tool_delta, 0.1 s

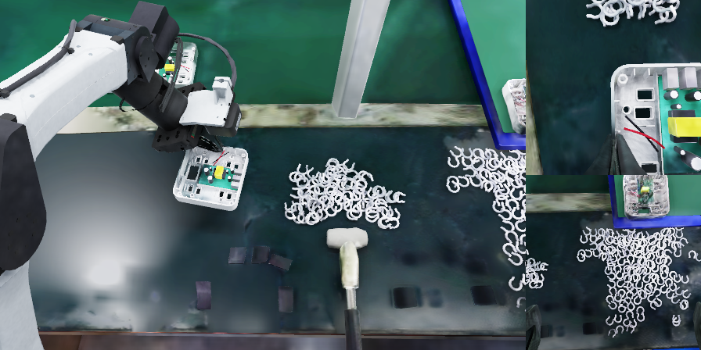R 371 405 250, 2 88 47, 100 -1 -2, 98. L -87 640 356, 55 82 -12, -20 0 -98, 2. Camera 712, -2 90 43, 100 2 0

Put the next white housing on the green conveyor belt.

R500500500 L498492499501497495498
